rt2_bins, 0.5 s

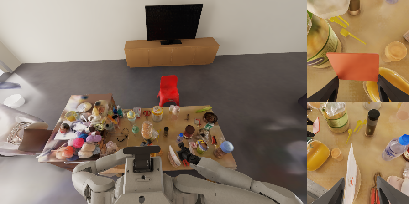R 299 -273 304, 63 33 -71, 46 -89 0, 46. L 394 -4 153, 45 -50 -74, -77 -64 -4, 55. Camera -50 -58 1395, 64 -1 -77, -3 -100 -2

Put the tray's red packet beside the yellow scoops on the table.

0 128 128 128 128 128 128 125 138 73 113 124 125 180 113
